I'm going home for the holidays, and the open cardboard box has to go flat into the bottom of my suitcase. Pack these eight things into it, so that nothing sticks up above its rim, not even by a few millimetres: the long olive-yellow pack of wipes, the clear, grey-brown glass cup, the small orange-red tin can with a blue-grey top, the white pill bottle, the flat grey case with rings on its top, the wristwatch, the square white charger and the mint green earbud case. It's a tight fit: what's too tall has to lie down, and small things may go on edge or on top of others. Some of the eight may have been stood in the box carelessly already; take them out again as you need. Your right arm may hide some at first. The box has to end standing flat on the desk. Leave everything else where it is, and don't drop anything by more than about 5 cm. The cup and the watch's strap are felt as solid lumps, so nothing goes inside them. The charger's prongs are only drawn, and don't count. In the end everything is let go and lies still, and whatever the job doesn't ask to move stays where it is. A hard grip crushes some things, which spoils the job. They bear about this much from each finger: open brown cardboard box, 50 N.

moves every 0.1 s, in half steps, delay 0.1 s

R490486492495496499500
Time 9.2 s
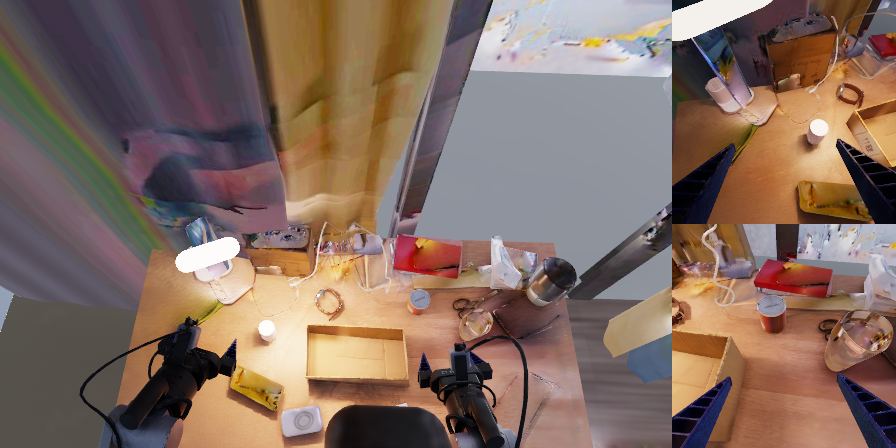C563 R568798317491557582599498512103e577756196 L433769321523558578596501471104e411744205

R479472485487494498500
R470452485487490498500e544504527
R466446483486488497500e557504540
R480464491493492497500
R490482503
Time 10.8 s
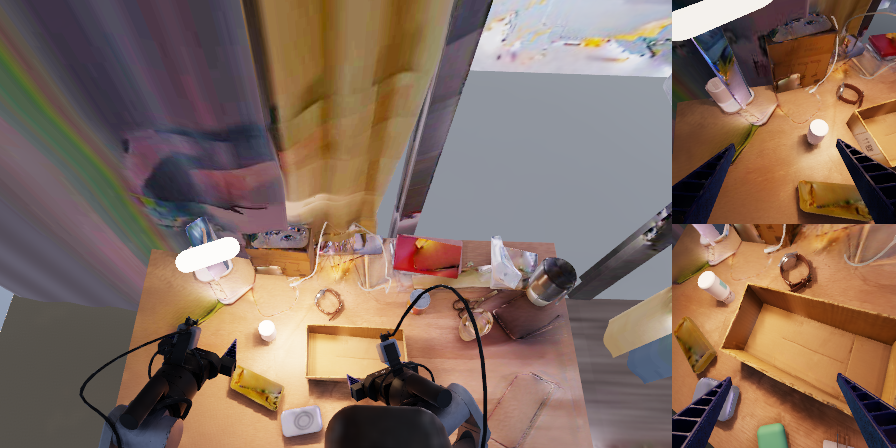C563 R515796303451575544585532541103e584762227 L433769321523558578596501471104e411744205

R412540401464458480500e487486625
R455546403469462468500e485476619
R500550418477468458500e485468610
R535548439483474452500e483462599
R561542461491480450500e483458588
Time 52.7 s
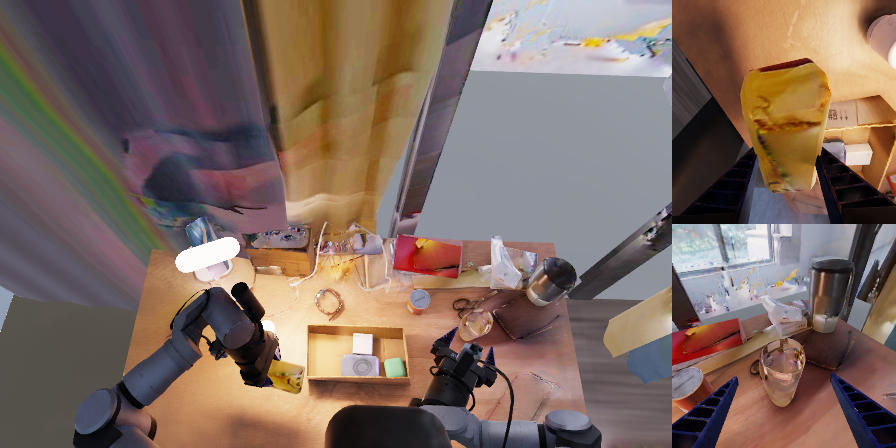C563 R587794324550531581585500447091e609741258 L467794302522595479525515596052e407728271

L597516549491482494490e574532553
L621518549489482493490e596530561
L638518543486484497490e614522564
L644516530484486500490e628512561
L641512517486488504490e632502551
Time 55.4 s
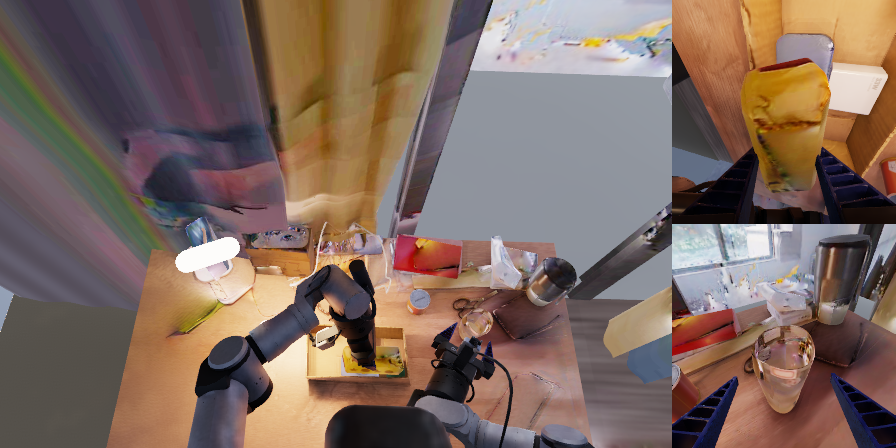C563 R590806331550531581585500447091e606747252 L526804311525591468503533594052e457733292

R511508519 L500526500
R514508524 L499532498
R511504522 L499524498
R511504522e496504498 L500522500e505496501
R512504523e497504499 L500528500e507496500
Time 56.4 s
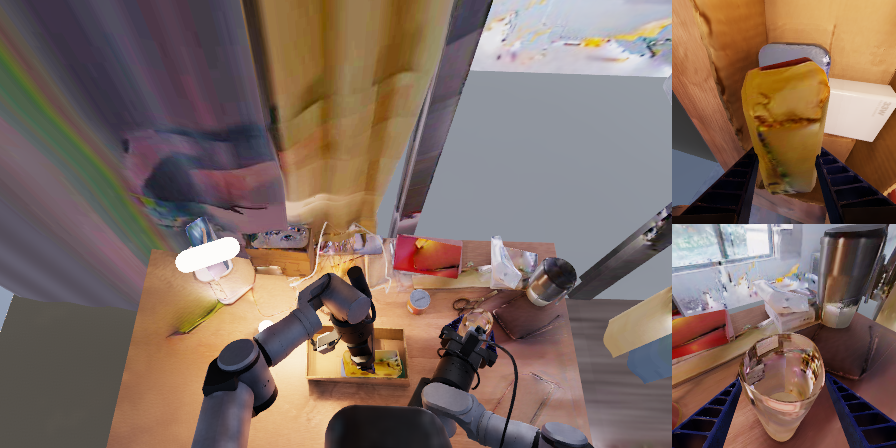C563 R595810338550532581585500447067e605747253 L526815311525591468503533594052e461734291

R503498510502500499460 L499508510500502500516
R501498506500500500460 L501502509500500500514
R500498504500500500460
R499466503500500500460 L501480502
R498434504500500500460 L501462502
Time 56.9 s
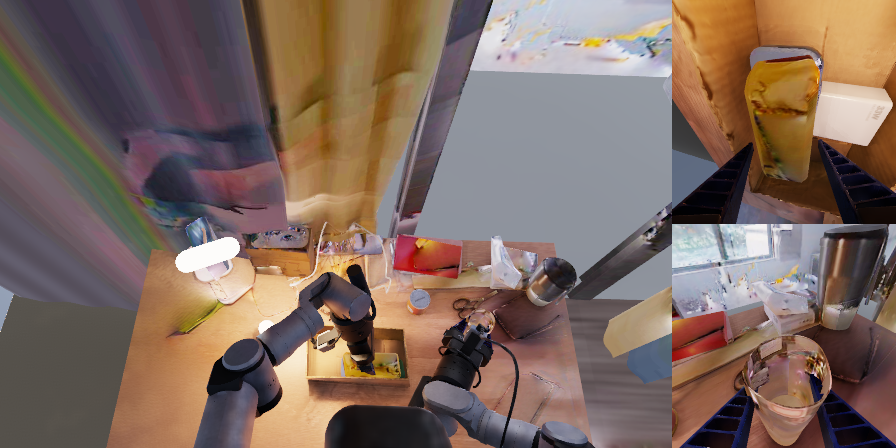C563 R596808338550532580585499447051e607745254 L526814312525591467503533594067e462733291

R495400508 L500446504
R495388508 L502438503
R474392504496506509490 L502436503e476466519
R451406500487514517490 L501440502e478466518
R430408500486516523490 L496444505
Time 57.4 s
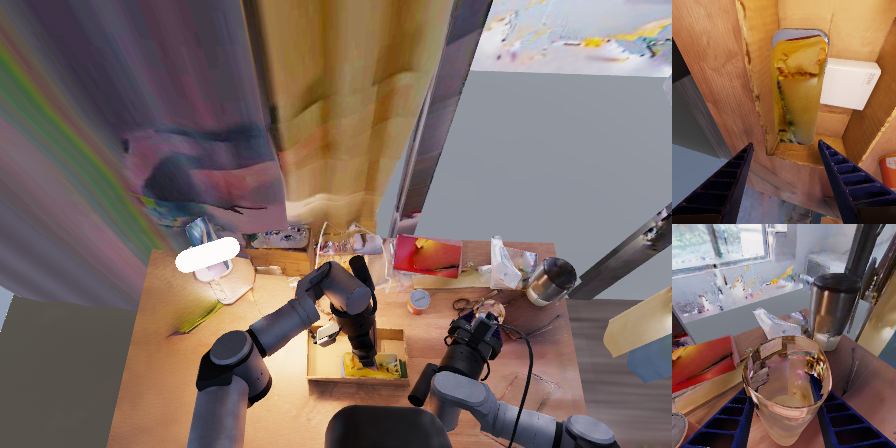C563 R593785337553539575582500442051e607742255 L526799313525591467503533594067e457727295

R426410501484518524490e366620471 L498442501
R427414500485516525490e259672431 L501440502
R452432478479528531490e187642430 L500442500
R491458473480528524490e268578460 L501466502e494484506
R509494469482520516490e362530481 L499490503
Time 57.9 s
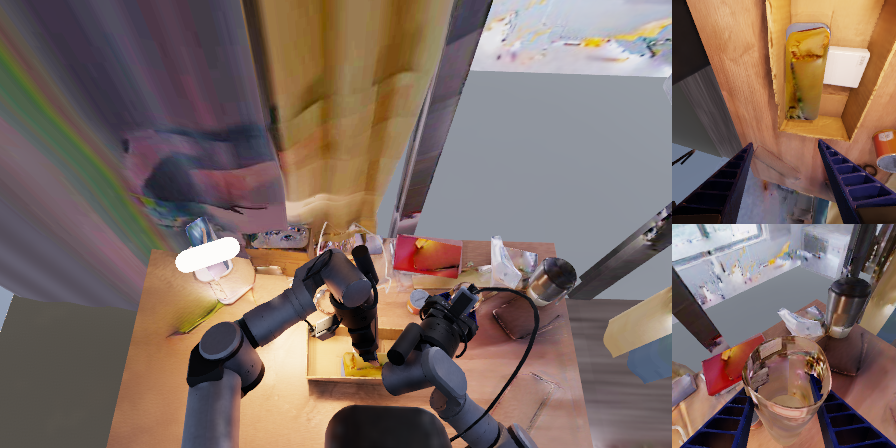C563 R576765339553554565575506434051e579758255 L526786313525591467504533594067e454722297

R507510484494508509490
hold
hold
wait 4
L501500497497496499500e497502499
L504502491491488496500e490512495
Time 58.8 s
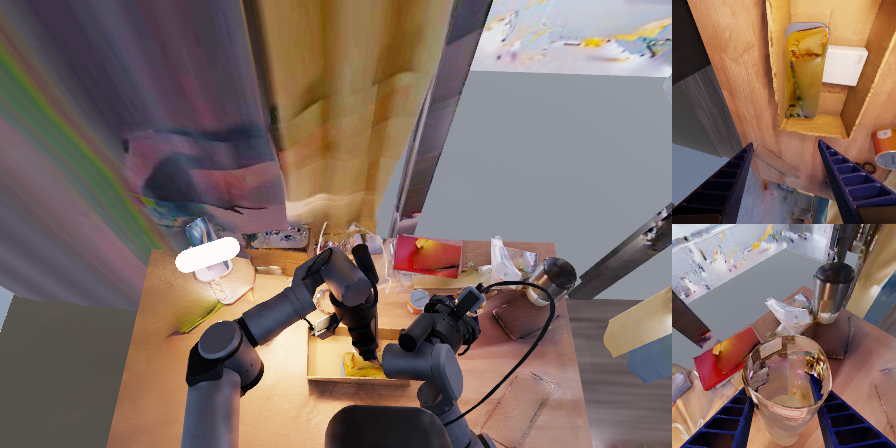C563 R577766337553558562572507431051e566761253 L526786313525591467503533594067e453723297

L509506483480476491500e479524489
L512506477470462485500e469536484
L512504477460452484500e459546475
L510502478452442482500e455552469
L506498487443434483500e446556458
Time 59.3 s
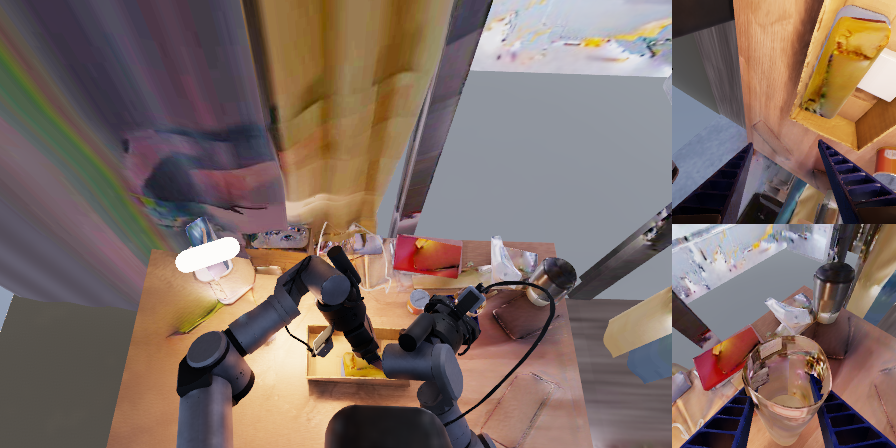C563 R577766337553558562572507431051e566761253 L529787308546578457480556580067e447730293

L495496496436428483500e443560448
L486494511429422482500e438560437
L467498522422420484500e435558427
L447500537420418483500e436552417
L426506547417418482500e435546408
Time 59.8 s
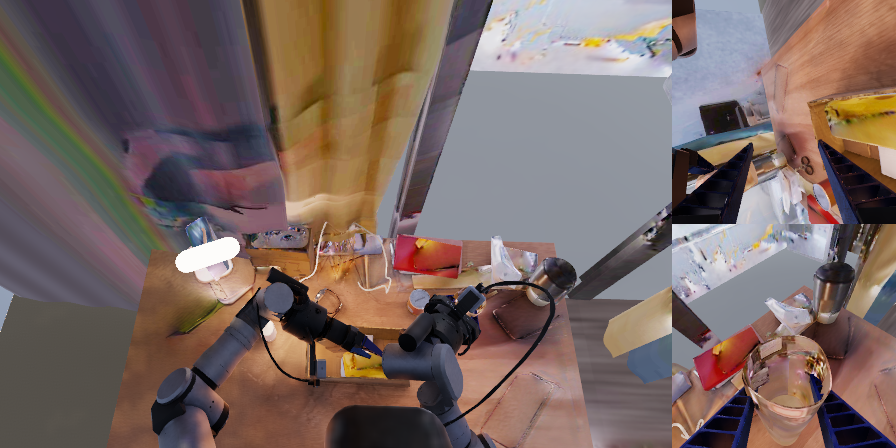C563 R577766337553558562572507431051e566761253 L524785312588536469461592496067e430745275

L403514552414418482500e438536405
L384522552416420481500e441526398
L365530547418424480500e445516398
L352534538422428479500e451508399
L343538527429430480500e454498401
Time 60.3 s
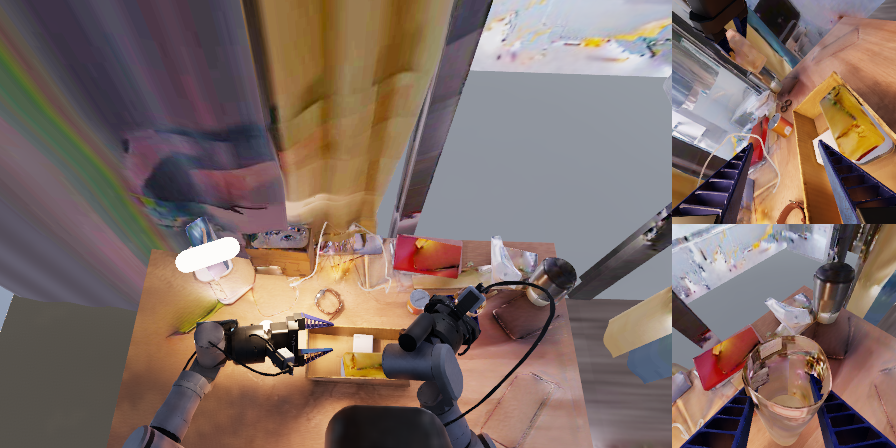C563 R577766337553558562572507431051e566761253 L493791325597513520509559420067e416751251

L342536516435434478500e460490407
L348536503443442479500e468486416
L360530496453448480500e474482427
L375524491462456483500e479480438
L398518487468464486500e484482451
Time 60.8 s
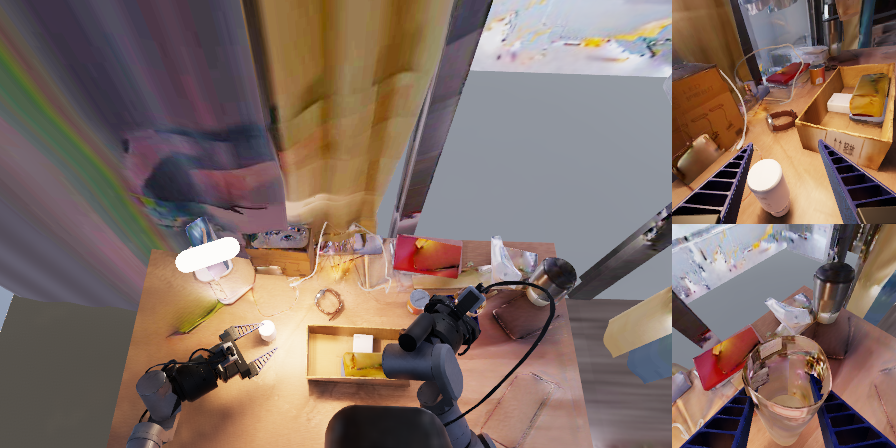C563 R577766337553558562572507431051e566761253 L456799326579516559558511420067e408748231

L426512489478474490500e487486463
L458506493489486493500e493492481
L483502499496494498500e498496492
L493500500
hold
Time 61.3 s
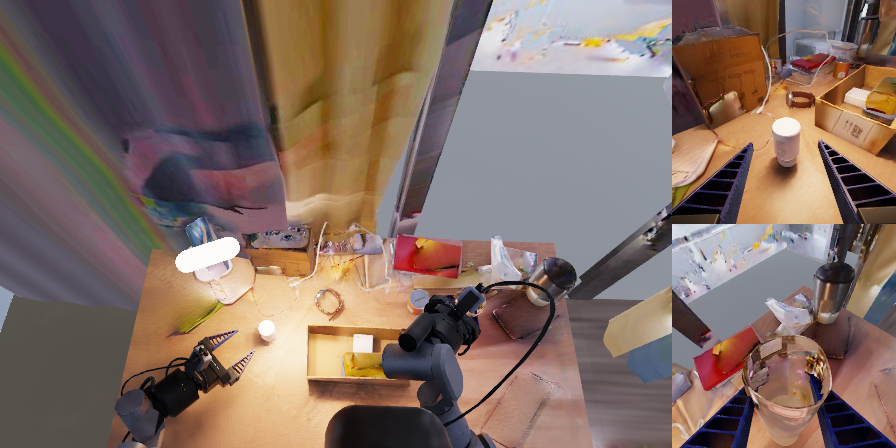C563 R577766337553558562572507431051e566761253 L446801325572519567568500427067e405746225

hold
hold
hold
R497502502e498500501
R487506506501500506490e499500503
R472512512505498511490e500498504
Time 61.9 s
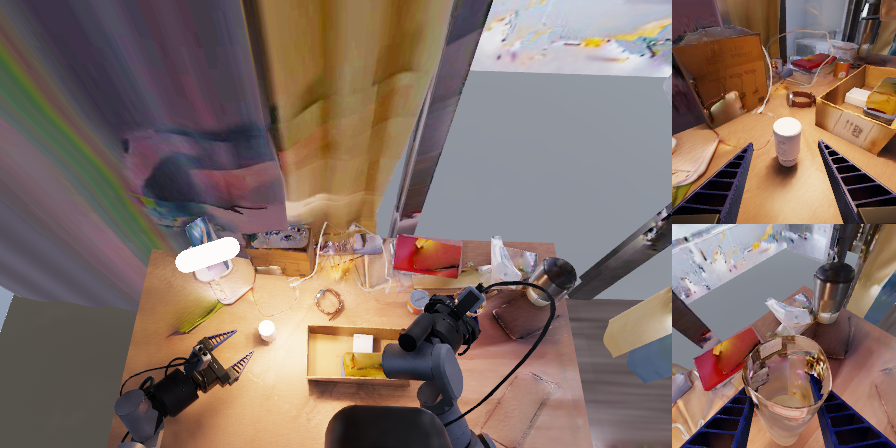C563 R576767337552559562572509431051e566761253 L445800325572519567568500427067e405746225

R460514519506498517490e502498508
R449520524506498522490e503496510
R438524526507496526490e505496511
R427528523506496529490e506496510
R421530520504498533490e506494513
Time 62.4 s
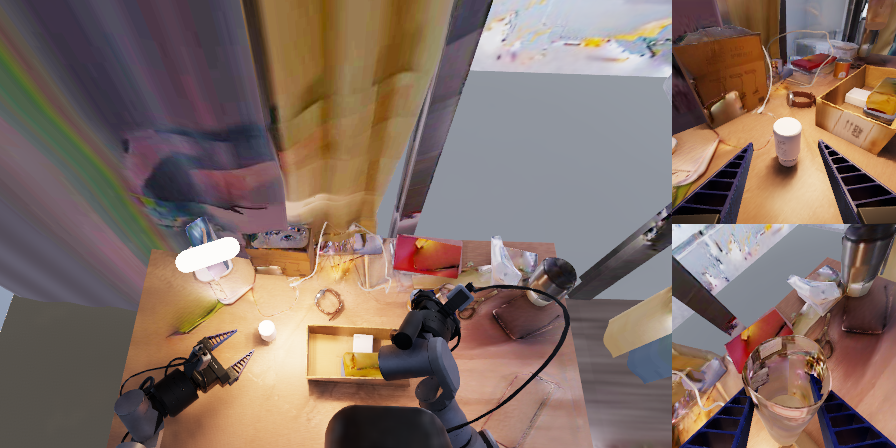C563 R562773342537565566569529434051e567761255 L445800325572519567568500427067e405746225

R413534515501500537490e506494513
R410536510499502540490e507494515
R408538502495504543490e508494514
R408538495492506545490e508494514
R407538486487508545490e508494514
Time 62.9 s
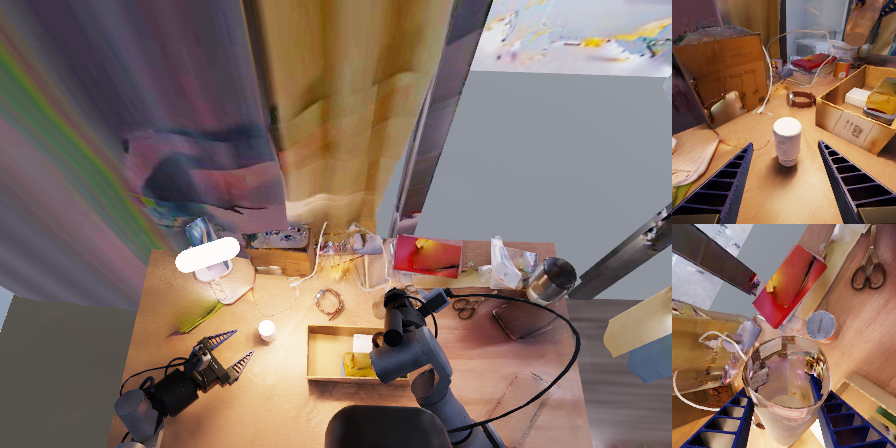C563 R538782343510576564550552430051e569759258 L445800325572519567568500427067e405746225

R410536479484510543490e507492515
R414532475482510539490e507492515
R421530470479512538490e507492515
R428528466477514535490e506492513
R437524466476516531490e506492513
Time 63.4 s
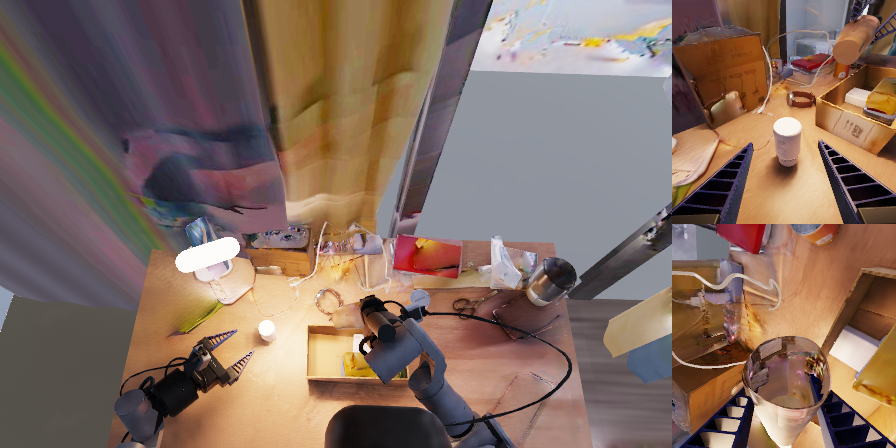C563 R516791336486586549519551416051e571757261 L445800325572519567568500427067e405746225

R443520467477514528490e505494511
R453516468478512525490e503494510
R462512472479512520490e503494510
R470508478483510515490e502494508
R478506483487506510490e501496506
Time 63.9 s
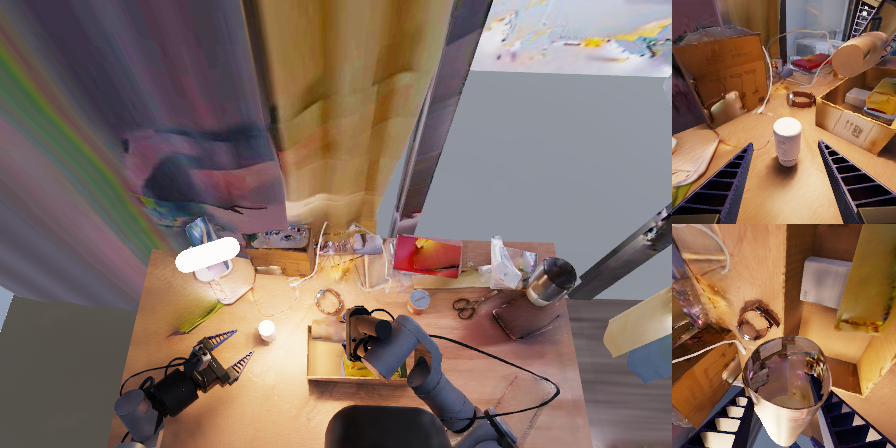C563 R504794328472589535500537407051e572756263 L445800325572519567568500427067e405746225

R489504490493504504490e500498504
R495502499e499498503
hold
hold
hold
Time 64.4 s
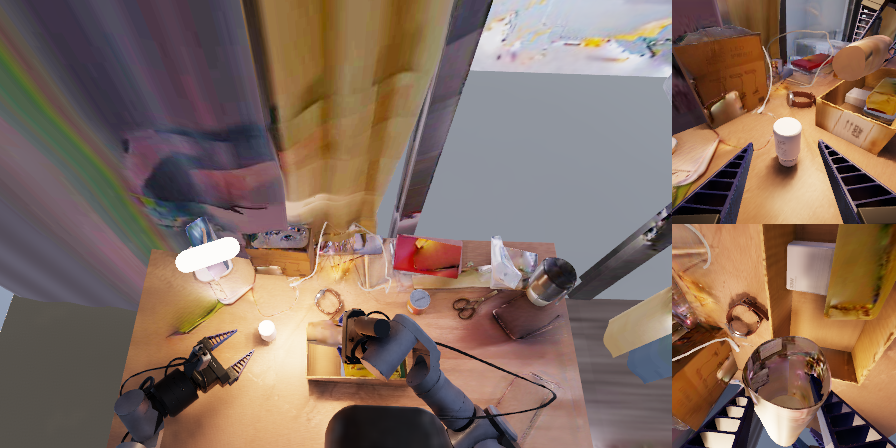C563 R502795326470590532497532405051e573756263 L445800325572519567568500427067e406746226

hold
R500510500 L505512504
R500518500 L509522506
R503526498e524494504 L515528505
R505522497e530490510 L510520505e496498521
R504518500499502498490 L510520505e494496525
R499518498 L510528505
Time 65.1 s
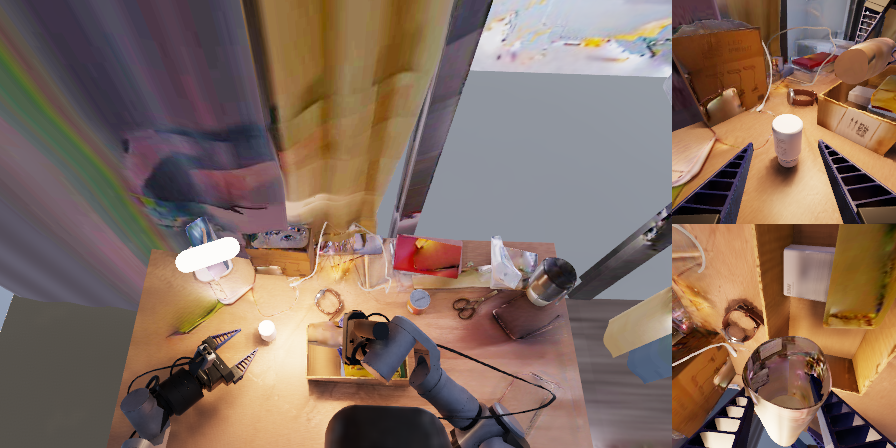C563 R502799326470590532496532406051e576755264 L447805327571519567569500427067e407748229

R501522497 L513530506
R501520495e518494503 L510522505
R502524496e519494505 L510522505
R503526501 L511524507
R502530499 L513524506e508506525
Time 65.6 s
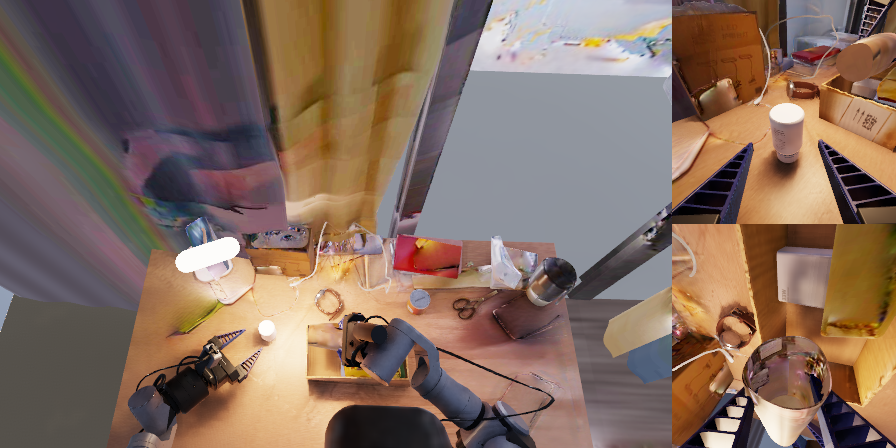C563 R502804327470590532495533406051e578754264 L450811328571519567569500427067e409750234

R503530498 L510520505e504502521
R502530496 L513516506
R501532495e511498498 L514508512
R501534495e512498500 L518504515
R503528498 L514504512
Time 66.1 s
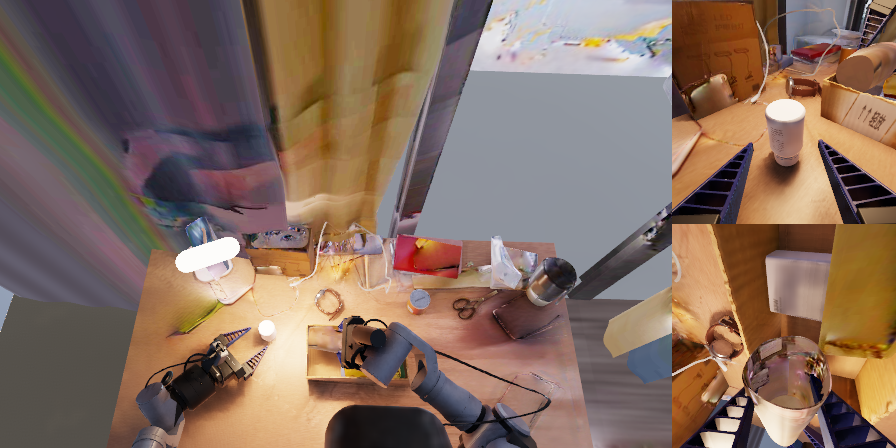C563 R503812326471590532495532405051e578755263 L452814331571519567569500427067e411751238

R500524500 L516506511
R502528499 L517508513
R501534495 L520506514
R501528495 L513504511
R500520496e507496503 L511504507500500500488
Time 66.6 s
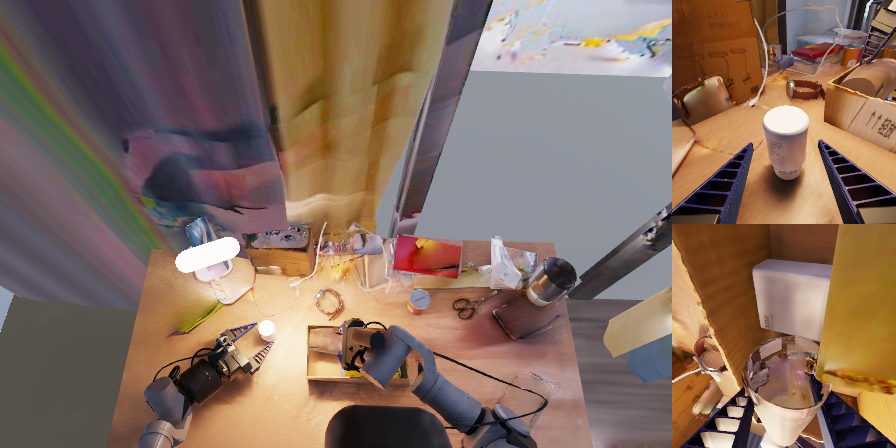C563 R502817327470590533495533406051e579755263 L456815334571519567568500427067e413752240

R501516497e508494505 L509504506500500500488
R502510496500500500514 L509504504500500500460
R500506493500500500507 L505502501500500500460
R500504493500500500505 L504502500500500500460
R501504497 L504502500500502500460
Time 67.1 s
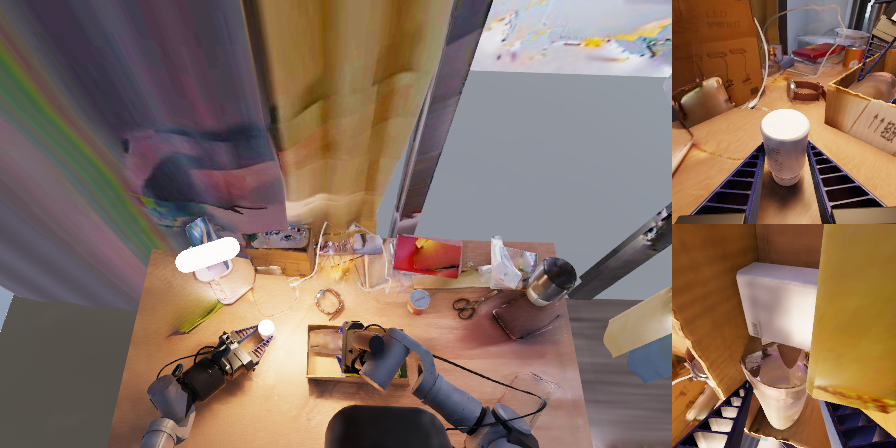C563 R502819326470590533495533406058e580755263 L457815335571519568569500427042e413752240

R509474488 L504482500500502500460
R516444481 L504462500500500500460
R520414476 L507442496498498501490
R525402476500498500500 L514432492499494503490
R536406502497488490500 L527428483497488507490
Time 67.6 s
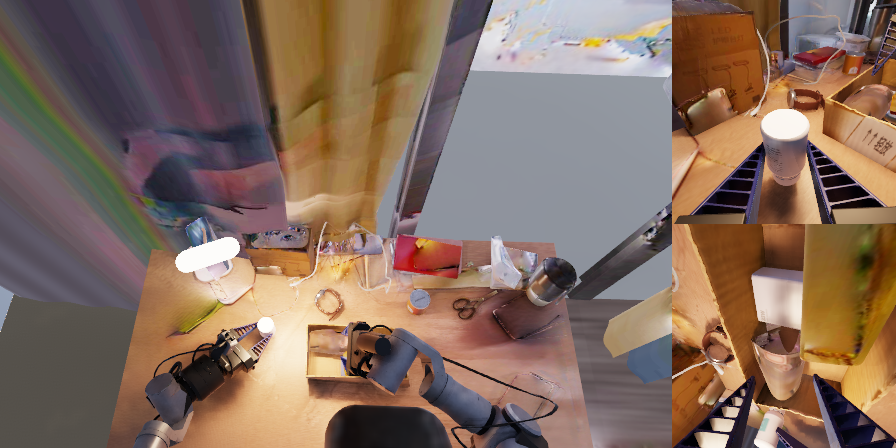C563 R507805321471590531495531405058e584752265 L458806335569521569571500429042e407748235

R545414529493480481500 L538432477494484509490e452446447
R531440532499488487523 L535450481497490507490e468460470
R511468514502498496523 L527476483
R501492497499500498514 L509492492
R500494500e507490508
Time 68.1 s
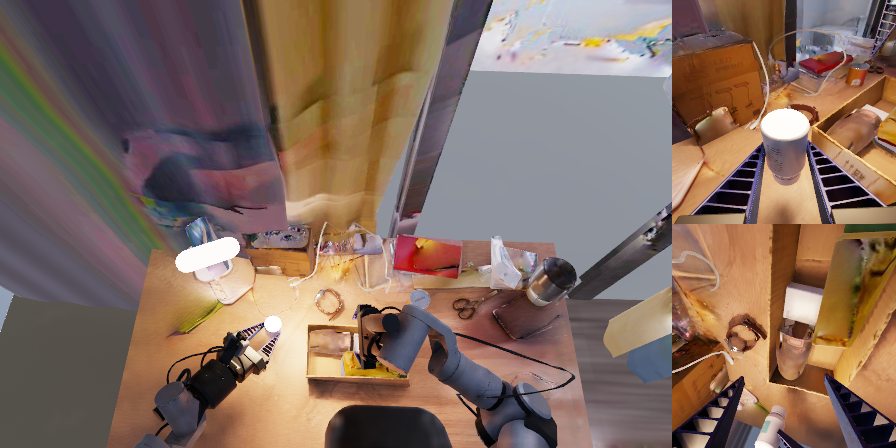C563 R513792325477593527506529405080e586745273 L463796331562527574576502435042e400740226

Re508492505
hold
hold
hold
R503502501501496497500e501498502
R512510509505486490500e503488510
